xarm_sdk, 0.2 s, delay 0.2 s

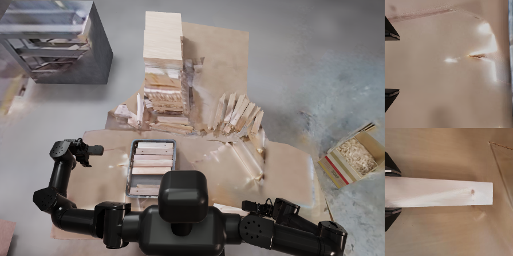R 137 -331 37, 7 46 -88, 99 -16 -1, 42. L 393 560 132, -1 -5 -100, -100 1 1, 64. Camera -89 -27 1428, 48 0 -88, 2 -100 1
right.set_servo_cartesian([137.1, -330.6, 36.5, -179.5, -27.8, 80.6])
right.set_gripper_position(330)
left.set_servo_cartesian([393.0, 560.2, 132.0, 179.7, -3.1, -90.7])
left.set_gripper_position(506)

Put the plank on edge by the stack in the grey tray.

right.set_servo_cartesian([175.7, -324.8, 75.6, -180.0, -27.8, 81.0])
right.set_gripper_position(216)
left.set_servo_cartesian([393.1, 560.2, 132.2, 179.7, -3.1, -90.7])
left.set_gripper_position(514)
